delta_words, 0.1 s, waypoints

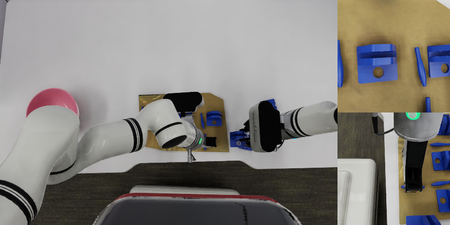R 163 758 98, -36 93 0, 0 0 100, 19. L 62 844 83, 28 96 -1, 96 -28 -2, 9. Camera 861, -5 98 21, 100 5 0

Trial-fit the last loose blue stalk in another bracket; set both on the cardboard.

R away 1 tipaway 0 close 19 L left 2 up 2 tipaway 0 open 8
